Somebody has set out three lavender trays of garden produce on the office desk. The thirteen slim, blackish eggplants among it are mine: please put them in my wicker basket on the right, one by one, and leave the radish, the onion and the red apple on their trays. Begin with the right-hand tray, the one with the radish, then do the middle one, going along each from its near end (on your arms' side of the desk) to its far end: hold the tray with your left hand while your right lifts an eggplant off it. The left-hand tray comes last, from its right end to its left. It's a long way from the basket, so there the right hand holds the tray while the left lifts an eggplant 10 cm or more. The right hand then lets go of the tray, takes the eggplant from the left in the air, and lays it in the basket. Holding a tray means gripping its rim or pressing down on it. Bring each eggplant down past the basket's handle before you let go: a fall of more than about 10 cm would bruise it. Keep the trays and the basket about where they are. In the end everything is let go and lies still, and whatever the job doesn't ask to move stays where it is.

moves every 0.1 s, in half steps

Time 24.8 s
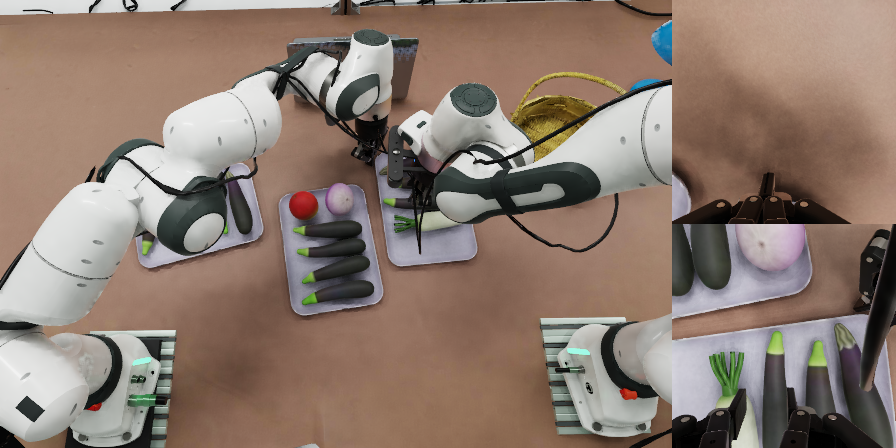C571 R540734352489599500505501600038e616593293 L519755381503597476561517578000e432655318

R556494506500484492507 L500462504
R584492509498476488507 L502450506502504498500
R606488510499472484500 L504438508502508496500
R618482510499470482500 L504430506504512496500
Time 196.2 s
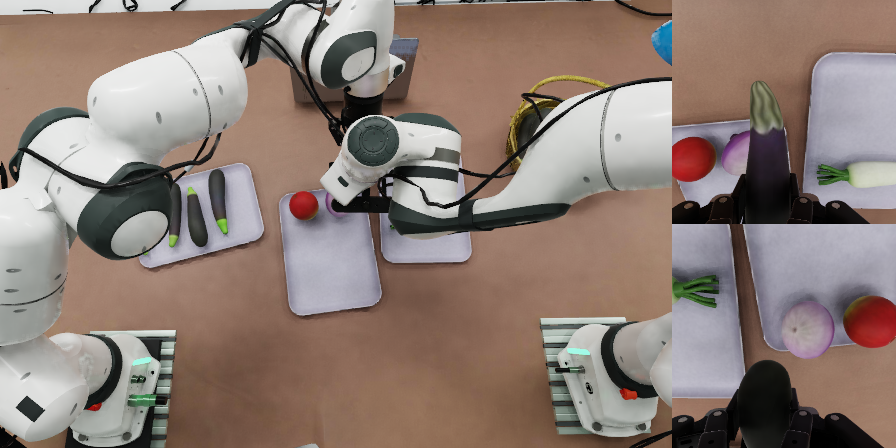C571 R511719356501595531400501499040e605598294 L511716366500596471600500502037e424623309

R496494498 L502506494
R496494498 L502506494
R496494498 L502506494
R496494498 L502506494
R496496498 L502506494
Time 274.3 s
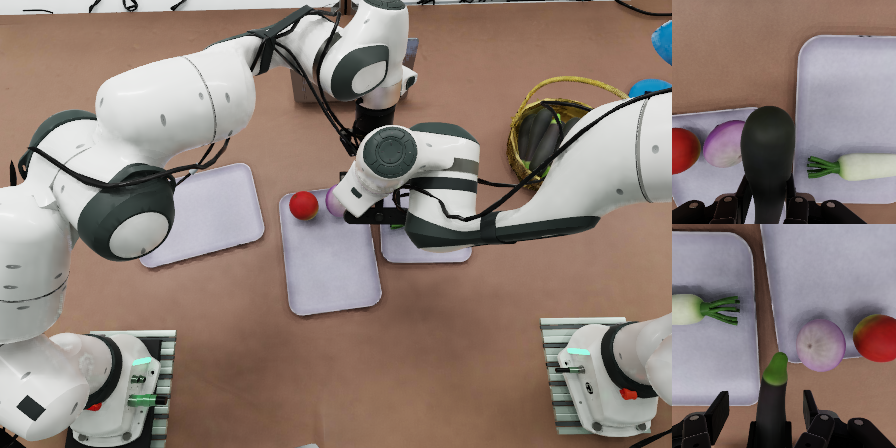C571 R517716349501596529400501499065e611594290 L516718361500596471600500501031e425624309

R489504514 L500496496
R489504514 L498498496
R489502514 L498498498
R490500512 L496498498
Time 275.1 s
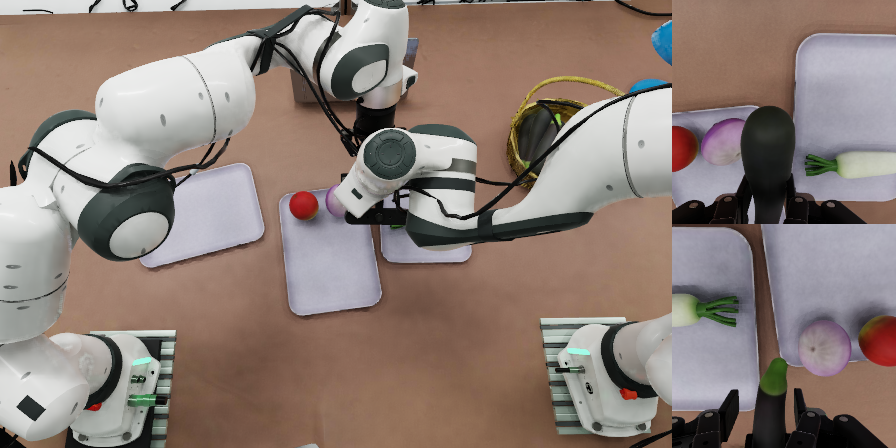C571 R517720350501596529400502499042e610595292 L517718361501595470600500501031e425624309

R488486508504502502460 L496498500
R490486508504502502465 L496498500
R494488508502502500474 L494500500
R496490508502502500476 L494500498
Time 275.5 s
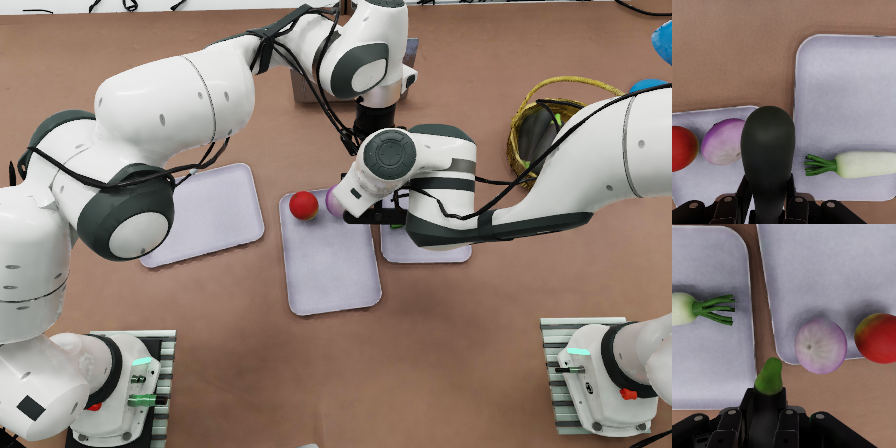C571 R516719351500596530400500499023e609595292 L517717361501595470600500501031e425624309

R496490506502502500476 L496502498
R498492506502502500476 L496504496
R498494504 L498504496
R498494504 L498506496
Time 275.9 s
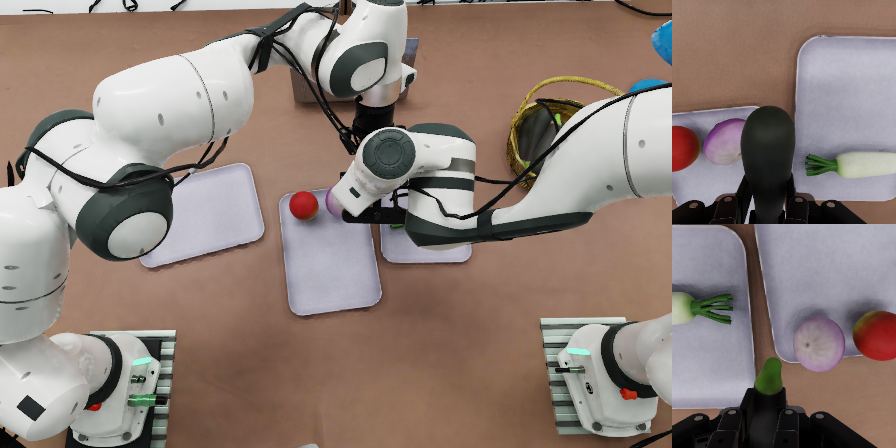C571 R516719351500595530400500500023e609595292 L516717361501596471600500502031e424624309

R500496504 L500506496
R500496504 L500506496
R500496506 L500506496
R502496506 L500506496
R502494506 L500504498
R502494506 L502504498
R502494506 L502504498
R502494506 L502504498
R502494506 L500504496
R502494504 L500504496
R500494504 L500504496
R500494504 L500504496
R500496504 L500504496
R500496504 L500506496
R502496502 L500506494
R502496502 L500506494
L500506494
L500506494
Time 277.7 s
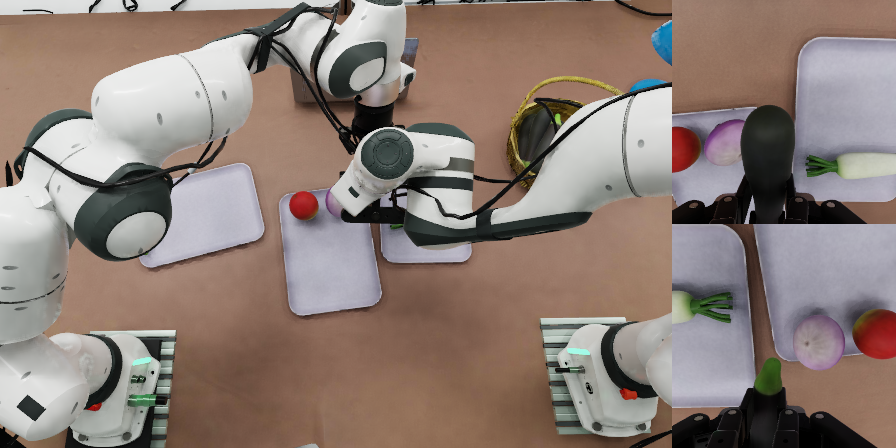C571 R516719351501595530400500501023e609595292 L516717361501596471600499502031e424623309

L502506494
L502506492
L494504488500502502532
L487502481500502502532
L484474487500502502532
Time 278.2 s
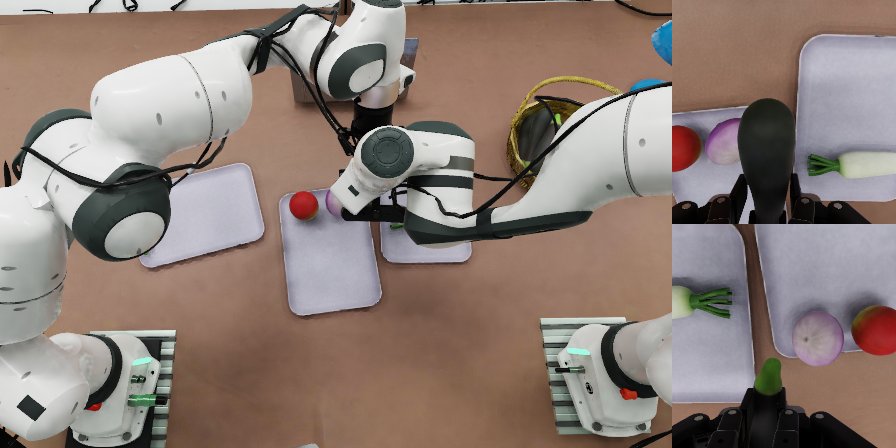C571 R515717353500595532400500500023e609595292 L515718360500595470600500501046e424623309

R504504494 L484440499500500500524
R507520474494502498490 L489408522502500498510
R507528468492500498490 L497388538
R505524470492500498490 L508382550
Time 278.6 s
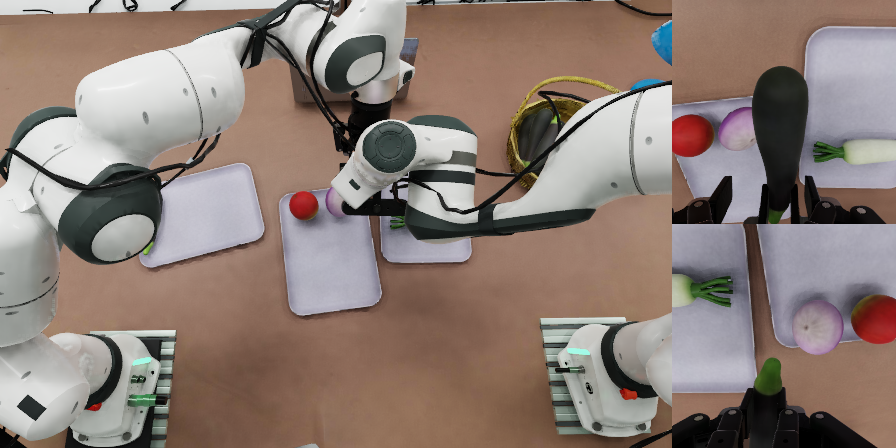C571 R516716354500594533400500499023e610594291 L513709359499595470600501500063e422620307

R501518476494502500490 L518388559
R526508493494506498490 L500422560502498498491
R554502506496510498490 L482456557502496498491
R562500508496512498490 L474484549502496498491
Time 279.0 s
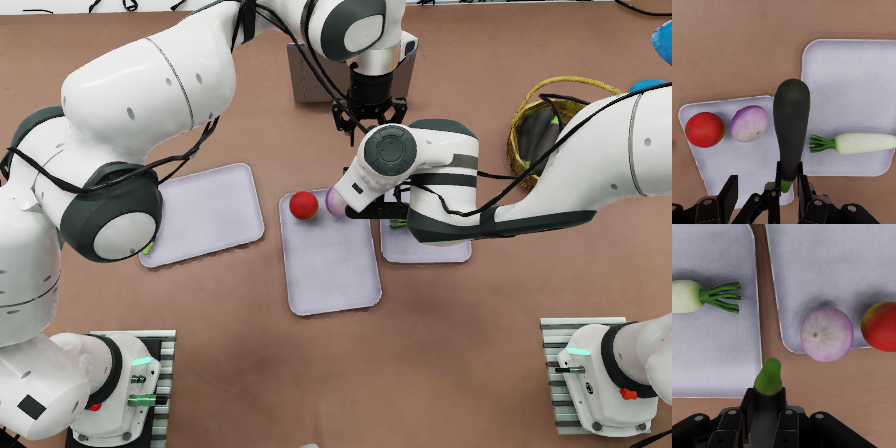C571 R519717354503595532400503500023e611594291 L512698364500595470600501500054e422620308

R582498509496514498490 L459498536
R592494507496514498490 L447504524
R602494506496516498490 L439504514
R582492503498512500490 L450496510
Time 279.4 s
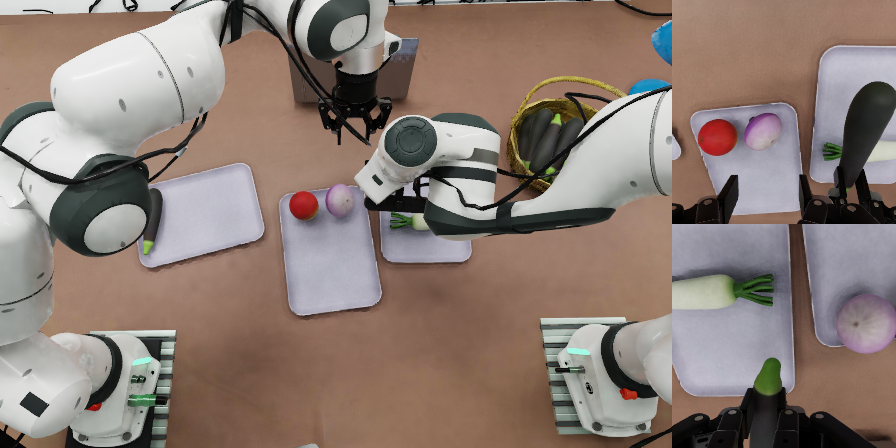C571 R532718357508595531400506507023e614592289 L505702366499595469600502500054e419618309

R582492501498512502490 L448490506
R584494501498512502490 L446490504504496496500
R592496505496512502490 L440492504504496496500
R574496503498510504490 L450490506504496496500
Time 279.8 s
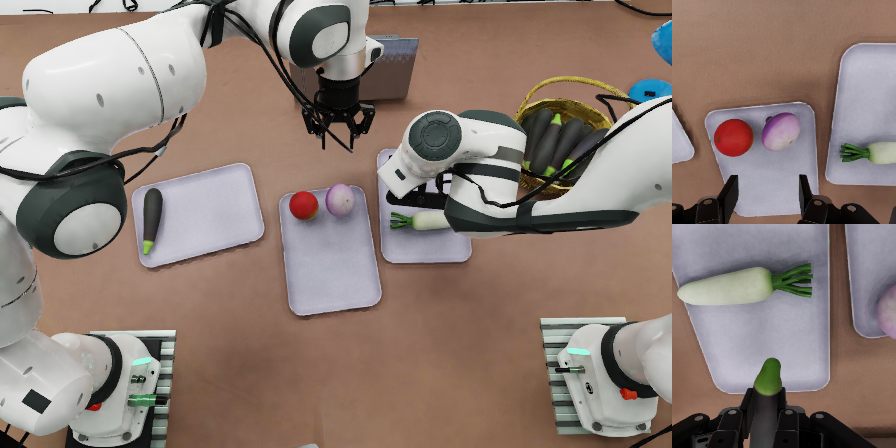C571 R544718359512594531401509513023e618589285 L497704365498595469600502500054e414612306

R576494505498510504490 L448492506504496496500
R578494505498512504490 L448492508504496494500
R588494505498512502490 L442496508504498494500
R570494505498510504490 L454492510504498494500
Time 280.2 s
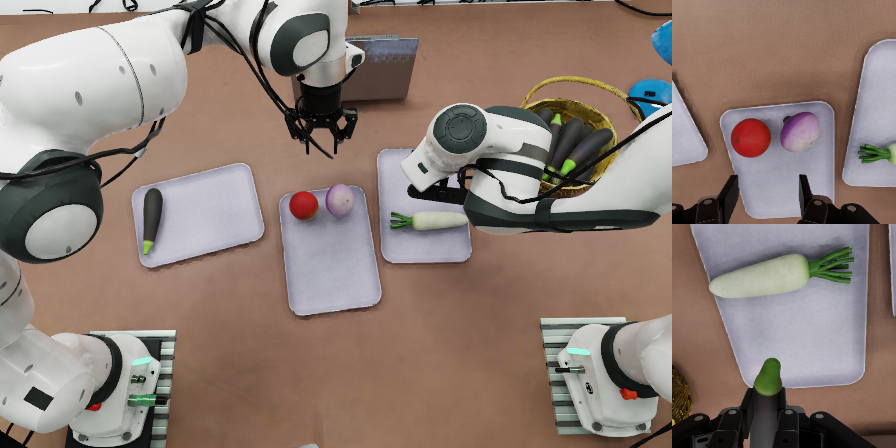C571 R556718361516594530402511518023e622588281 L489706363498595469600502500054e410607303

R574494505498510504490 L452490510504496494500
R576496505498512504490 L452490510506496494500
R586496507498512504490 L446492510506496494500
R570496505500510504490 L456488510506496494500
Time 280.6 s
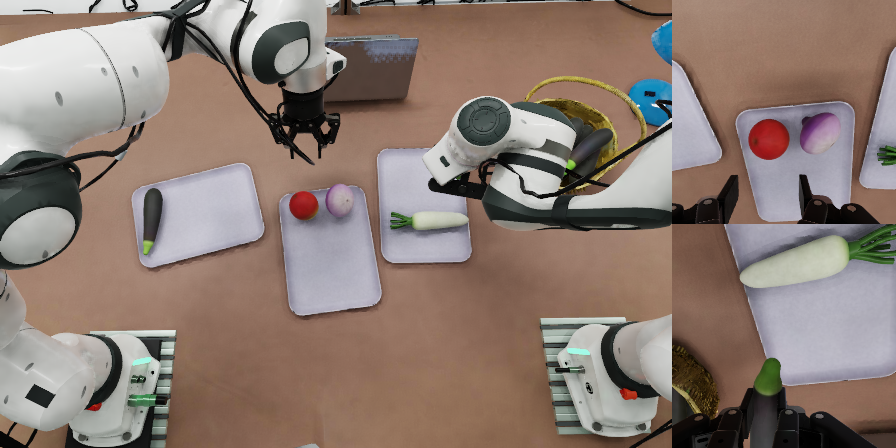C571 R568718363520594529404513523023e625586278 L480709362498595469600502501054e406604301

R572494505500510504490 L454488510504496494500
R576494505500512504490 L454490512504498494500
R586494509500512502490 L448492512504498494500
R570494507500510504490 L459490514506496494500
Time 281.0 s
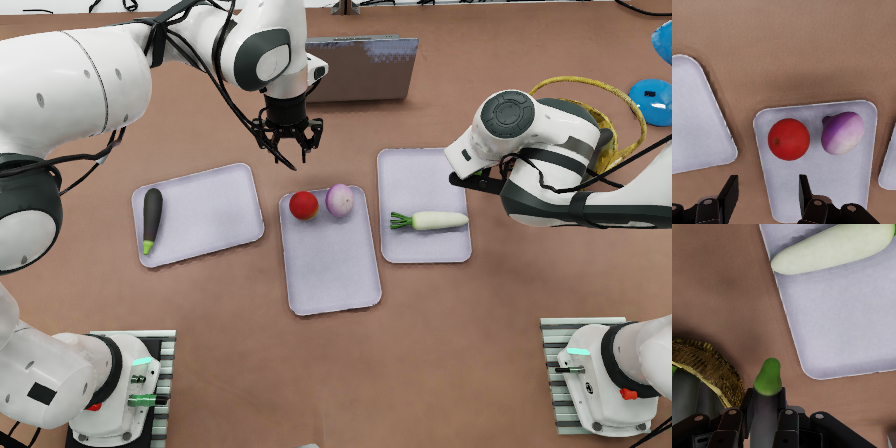C571 R580718365523593527405515529023e627585275 L472711361498595468600503501054e402600298

R572494509500510504490 L457488514506496494500
R574494509502510504490 L455488514506496494500
R584496511502510502490 L449490514506498494500
R568494511502508502490 L461488517506498494500
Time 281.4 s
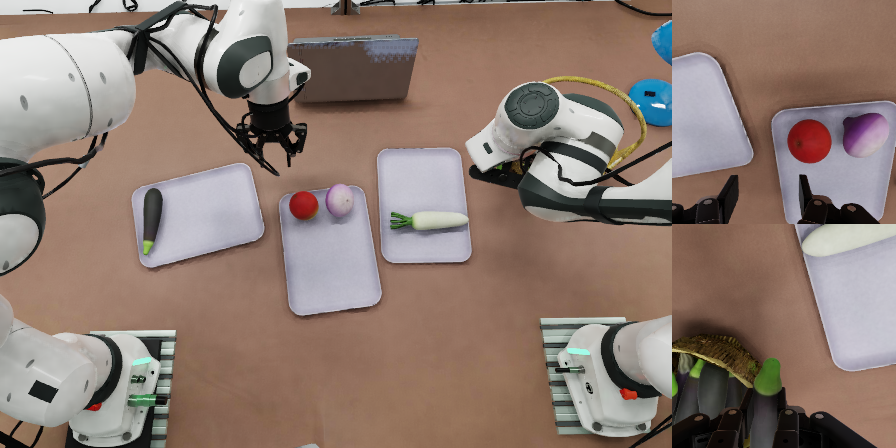C571 R592718366526593525408517534023e630585273 L464714359498595468600503501054e399598296

R572496513502508502490 L459488514506496494500
R577496515504508502490 L457488514506496494500
R587496517504508500490 L451490514506496494500
R573496515504506500490 L461486517506498494500
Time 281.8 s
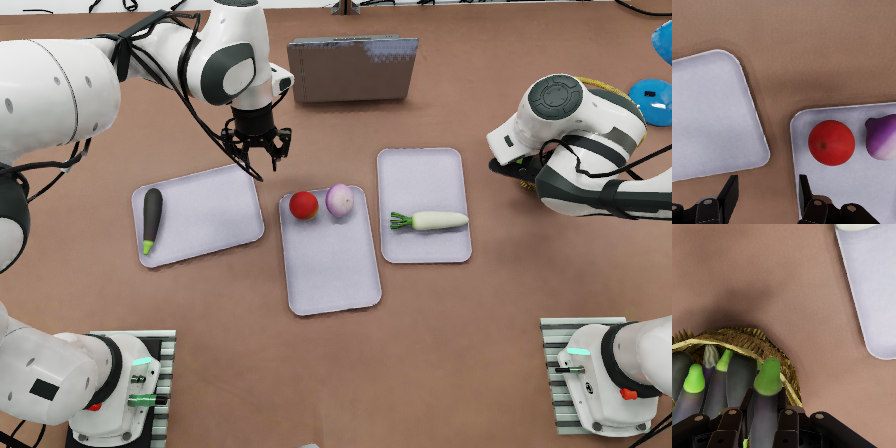C571 R604719368529593523410518539023e632584272 L456716358498595468600503501054e397596293

R573496517504506500490 L459486518506498494500
R577498517506508500490 L457488518506498492500
R587498521506508500490 L451490518506498492500
R571498517506506500490 L461488519506496494500
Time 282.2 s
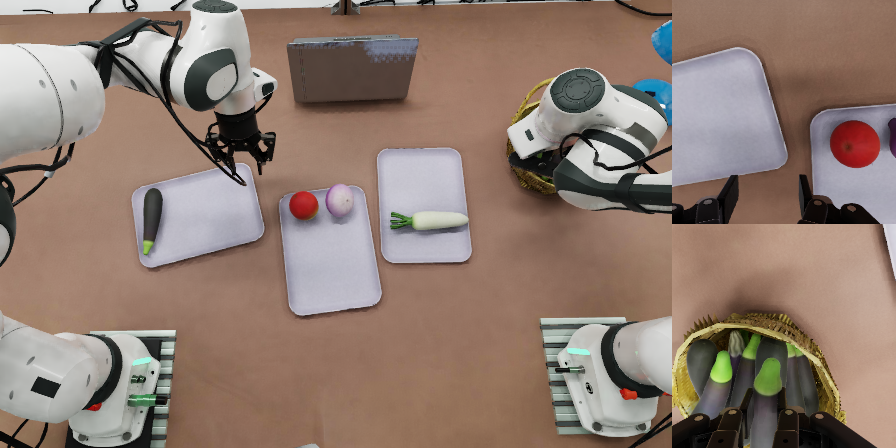C571 R616719370532592522412520544023e633584272 L448718357498595468600503501054e394594291

R573500517504508500490 L459488518506496494500
R575500517504508500490 L459488518508498494500
R585500521504508498490 L453490520508498494500
R569502519504506500490 L463486521508498494500
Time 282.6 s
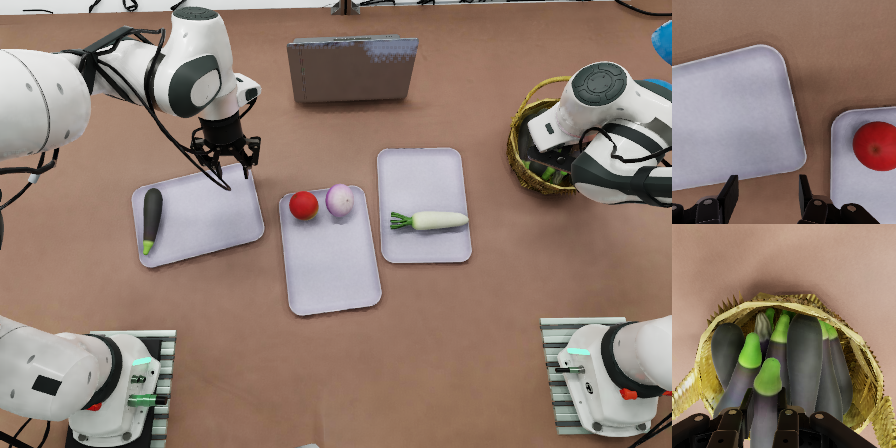C571 R628719373535591520415522549023e635584273 L440721356498595468600502502054e392593289

R569512523504506500490 L455486522508498494500
R571522527504506500490 L447488522508498494500
R569528529504506500490 L445490522508498494500
R551542532504506502490 L433494521508498496500
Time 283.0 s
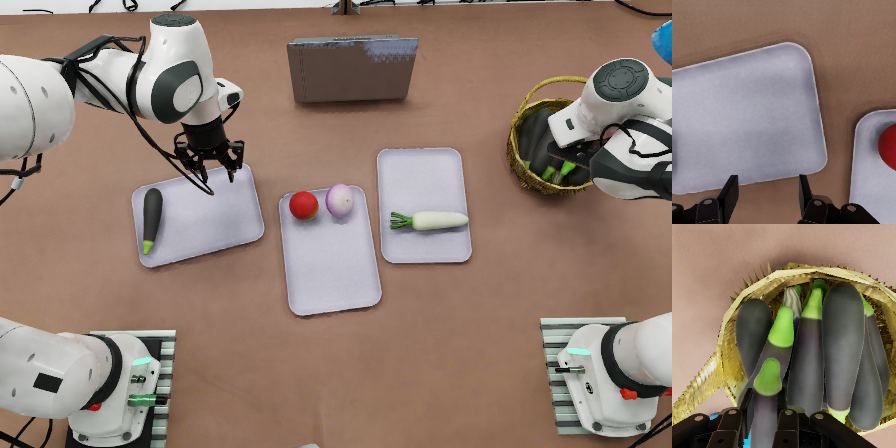C571 R639720375538590521417523551023e636585275 L431723355499595467600502502054e390592287

R531552533504506502490 L425496521508498496500
R513548531504504504490 L441492522508498496500
R503538528504504504490 L435492522508498496500
R501528526504502504490 L429494521508500498500
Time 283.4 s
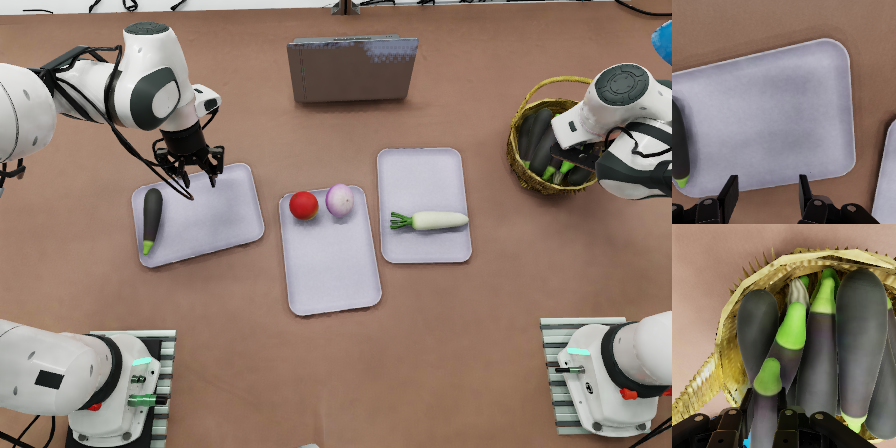C571 R642724376538590521418523552023e636585279 L422725353500594467600501503054e388591286

R501522520 L441492524510500498500
R501520518504502504515 L431494525510500498500
R501518516502502504515 L423496525510500500500
R501518516502504504515 L435492526510502500500
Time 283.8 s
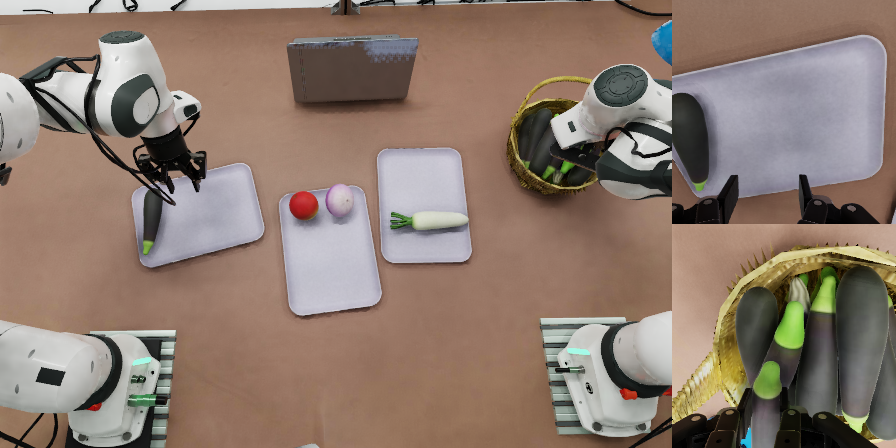C571 R642724377539590521418523552032e636585280 L411729351502594466600499505054e385590285

R501514514502504504511 L425494525510502502500
R504510512502502504500 L417496525510502502500
R502506512 L429492527510502502500
R488486506 L421494525510502502500
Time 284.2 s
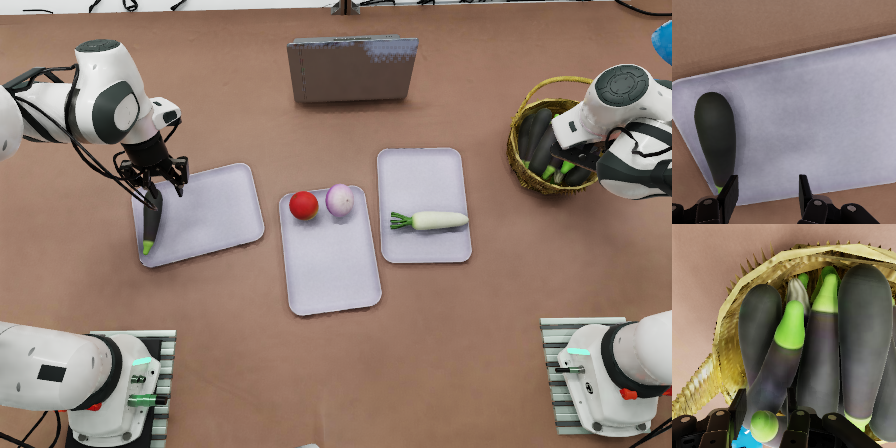C571 R643725377538590521418523553038e636586280 L401732350503594466600499505054e383590284

R474466499500500506500 L415496525510502504500
R472462497 L427494525510504504500
R444462490500500506500 L435492526510504504500
R423466483500500508500 L443490528510504502500
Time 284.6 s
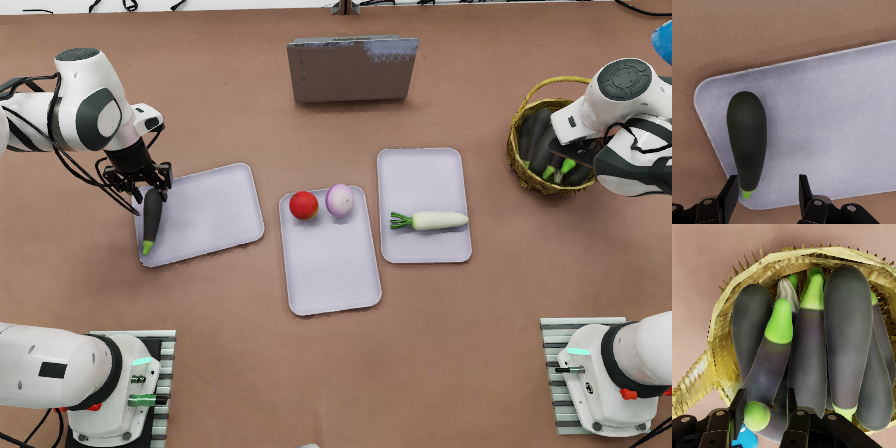C571 R639722378536591521418520553038e636585278 L392734348503594466600499505054e381590284

R403472474498500508500 L445488528510504502500
R421478475498500506500 L453486530510502504500
R421480475498500506500 L465482533510502504500
R419482475500500508500 L477478533510504504500
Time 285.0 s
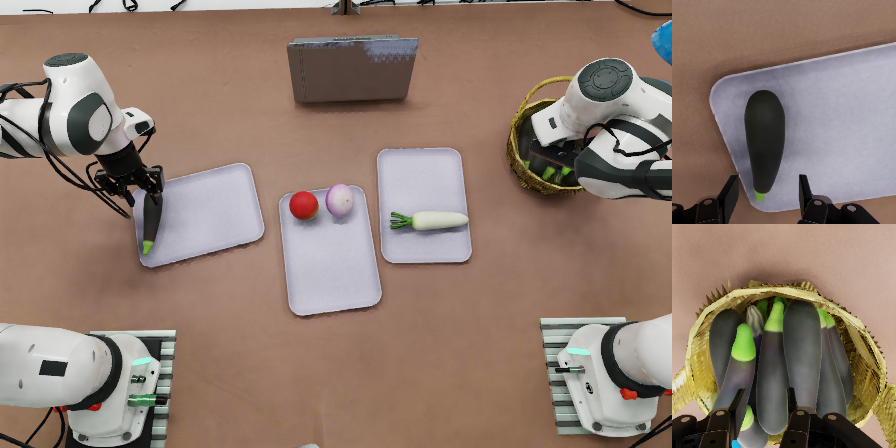C571 R627721375532592522416517551038e634585276 L387736347503594466600498506054e380590284

R407482472500502510500 L483476535510504504500
R423482475500502508500 L483476535510504504500
R421484475500504508462 L483476537510504504500
R417486475500504508462 L483476537510504504500
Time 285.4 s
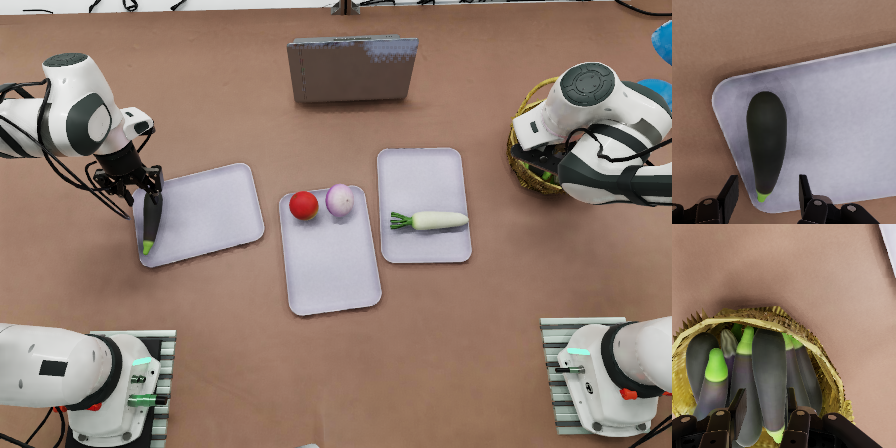C571 R615721373528593522415514550030e633585275 L387735348502595468600499505054e380590283

R407488474500504508462 L487478532508502502500
R421488477500504508477 L491484524506500502500
R419492477500506508493 L493492516
R415496479498506508500 L498500508
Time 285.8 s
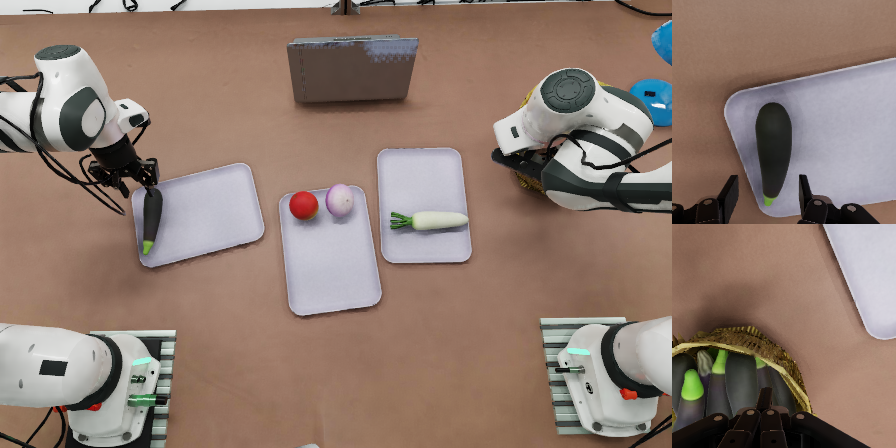C571 R603720370525594523414510550000e631585274 L385732351501596471600500504054e380589281

R403500476498506510500 L500504502
R417502481498504508500 L502506500
R413508481496504508500 L502506500
R409514481496504508500 L502506500
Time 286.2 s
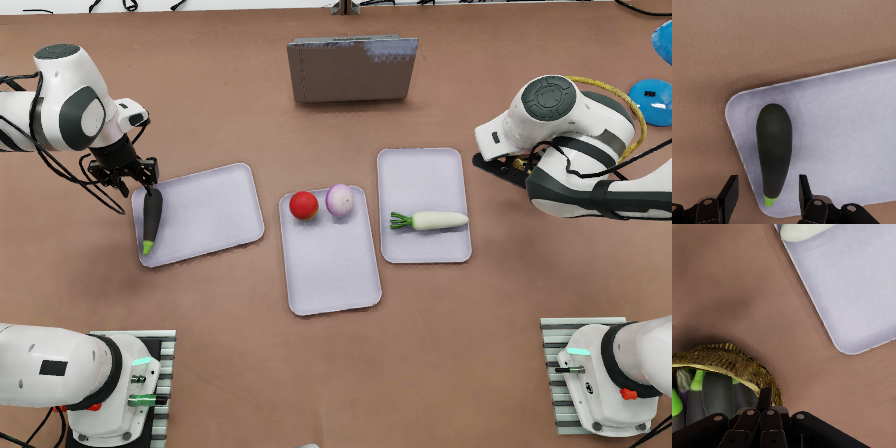C571 R592719368521595525413507549000e630585274 L385732351501596471600500504054e380589281

R399516480496504510500 L502506500
R413516483494506510500 L502506500
R409516483494506510500 L502506500
R405516482494506510500 L502504500
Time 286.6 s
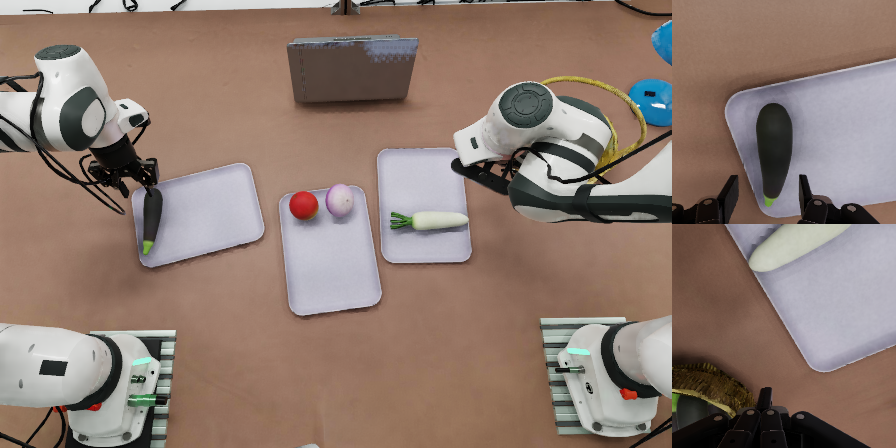C571 R581721365518595524413504549000e628586277 L385733351501596471600500504054e380589282

R395518480496504510500
R411516481496504510500
R409518481496504510500
R405518482496504510500
